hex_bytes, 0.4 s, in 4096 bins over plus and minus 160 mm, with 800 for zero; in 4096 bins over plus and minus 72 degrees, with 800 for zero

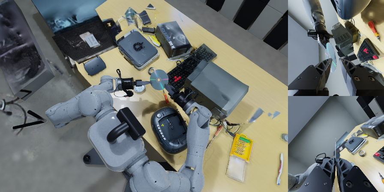R 125 1009 465, -66 8 75, 54 74 40, 2. L 32 1047 509, 100 -7 3, 5 90 43, 21. Camera 1262, 0 93 37, 100 0 0

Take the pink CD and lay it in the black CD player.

7FE808800800800800FFF7F78097887DF7FF7E7B4C
